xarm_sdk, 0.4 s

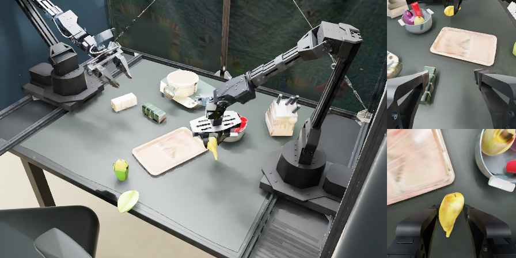R -39 -190 63, 17 18 -97, 75 -66 1, 35. L -15 169 174, -5 -85 -53, -100 8 -3, 55. Camera -810 -574 803, 68 40 -62, 51 -86 0
right.set_servo_cartesian([-38.9, -190.1, 63.3, 179.3, -14.2, 48.5])
right.set_gripper_position(547)
left.set_servo_cartesian([-14.8, 169.1, 174.3, -176.6, -58.2, -97.7])
left.set_gripper_position(850)

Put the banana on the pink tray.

right.set_servo_cartesian([-40.4, -186.5, 67.4, 180.0, -14.7, 48.4])
right.set_gripper_position(0)
left.set_servo_cartesian([-14.8, 169.0, 174.4, -176.5, -58.2, -97.8])
